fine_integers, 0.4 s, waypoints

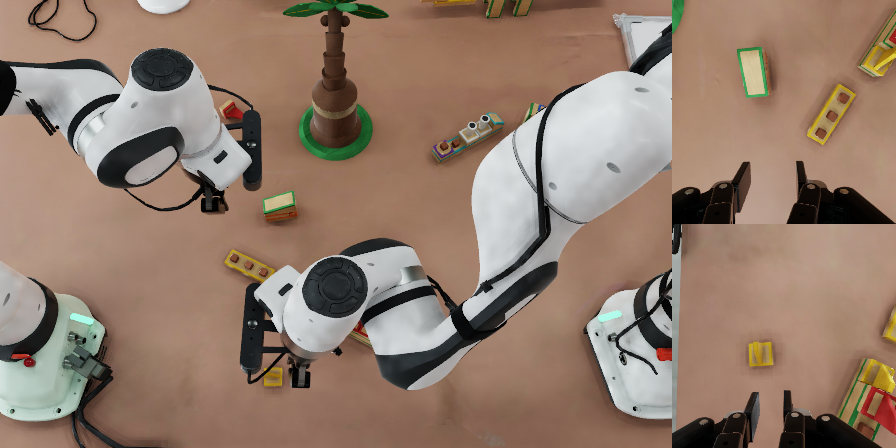R -59 80 110, -2 22 -97, 100 0 -2, 25. L 201 210 164, 0 0 -100, -100 -7 0, 42. Camera -236 -6 1048, 40 2 -92, 0 -100 -2
-5943,7987,10992,-20986,-20910,-2199,2450,20126,21036,16384,-22925,21433,-51,4199

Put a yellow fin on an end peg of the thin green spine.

-7687,10349,9041,-20514,-21146,-2631,2467,20162,20820,16407,-22966,21427,-26,4173
